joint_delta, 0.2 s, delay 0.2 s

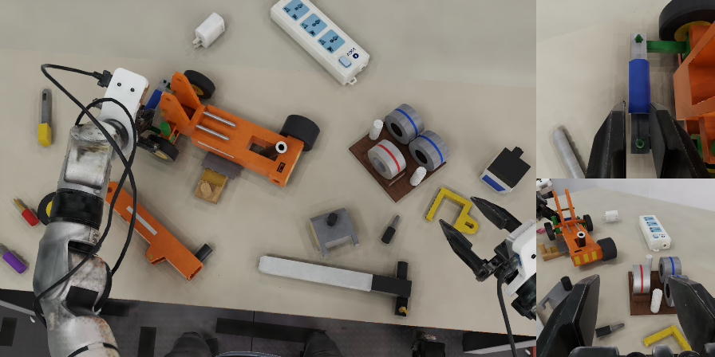R joints -1 -65 -7 2 58 6 50, 305 -215 160, 68 71 -20, 72 -69 0, 48. L joints -56 43 -26 49 -33 41 -24, 438 238 39, 68 -15 -72, -27 -96 -4, 14. Camera 60 -6 935, 32 5 -95, 15 -99 0

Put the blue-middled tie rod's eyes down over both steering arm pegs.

R500500500500500500500499 L502501500497500503500486
